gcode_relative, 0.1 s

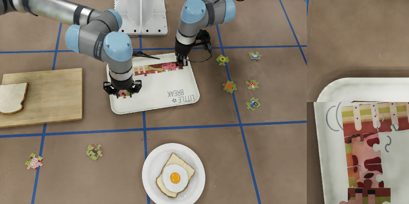R 469 -86 56, 0 -1 -100, -1 100 -1, 50. L 303 163 17, 0 0 -100, 99 11 0, 0. Camera 852 -40 828, -41 8 -91, 8 100 5

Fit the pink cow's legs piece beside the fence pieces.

T1 G91 G1 X-2.8 Y2.8 Z-0.7 A0.0 B0.0 C0.3 S42.8
